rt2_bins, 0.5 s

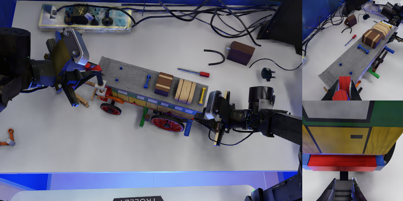R 279 -187 42, 27 83 -49, 95 -31 0, 22. L 323 95 248, 33 -81 -49, -93 -38 -1, 16. Camera -4 10 856, 38 -7 -92, -4 -100 6

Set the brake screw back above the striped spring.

0 128 128 128 128 128 128 255 128 127 126 128 128 128 255
